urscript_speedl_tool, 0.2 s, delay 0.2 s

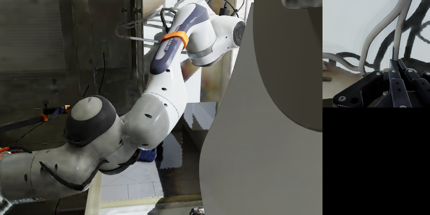R 60 21 1119, -47 -6 88, -18 98 -3, 6. Camera 693, 0 30 95, 100 0 0

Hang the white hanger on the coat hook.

speedl(in_tool([0.000, 0.000, 0.000, 0.00, 0.00, 0.00]), a=5)
rq_move(173)
